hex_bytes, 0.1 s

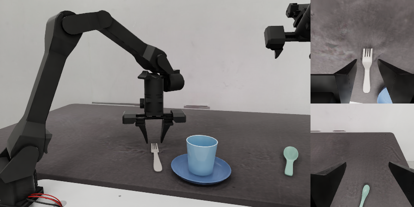R 394 -6 624, 16 63 76, 98 0 -21, 86. L -3 250 629, 0 100 0, 100 0 7, 40. Camera 289, 0 21 98, 100 0 0

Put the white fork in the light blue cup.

8008008008008008000007FE805853800800800836
